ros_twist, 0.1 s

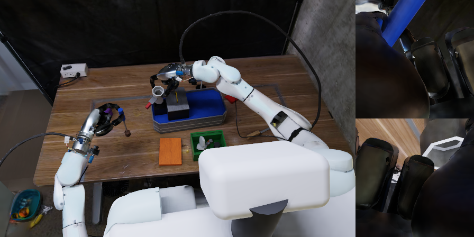R 592 134 229, -13 50 -86, -82 -55 -19, 48, tips 32 -129 246, 33 -192 247, 32 -137 143, 51 -142 133, 63 -144 118. L 439 288 296, 35 -91 -24, 93 36 -2, 15, tips -38 153 232, -40 178 232, -17 148 143, 1 155 132, 19 160 122. Camera -149 142 1039, 58 -7 -81, -12 -99 0

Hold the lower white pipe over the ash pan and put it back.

right_twist: {linear: {x: 0.009, y: 0.004, z: -0.023}, angular: {x: -0.02, y: -0.07, z: 0.10}}
right_gripper: {position: 0.000}
right_thumb: {thumb_x: 0.000, thumb_y: 0.000, thumb_z: 0.000}
right_index: {index_x: 0.000, index_y: 0.000, index_z: 0.000}
right_middle: {middle_x: 0.000, middle_y: 0.000, middle_z: 0.000}
right_ring: {ring_x: 0.000, ring_y: 0.000, ring_z: 0.000}
right_little: {little_x: 0.000, little_y: 0.000, little_z: 0.000}
left_twist: {linear: {x: 0.000, y: 0.000, z: 0.000}, angular: {x: 0.00, y: 0.00, z: 0.00}}
left_gripper: {position: 0.000}
left_thumb: {thumb_x: 0.000, thumb_y: 0.000, thumb_z: 0.000}
left_index: {index_x: 0.000, index_y: 0.000, index_z: 0.000}
left_middle: {middle_x: 0.000, middle_y: 0.000, middle_z: 0.000}
left_ring: {ring_x: 0.000, ring_y: 0.000, ring_z: 0.000}
left_little: {little_x: 0.000, little_y: 0.000, little_z: 0.000}
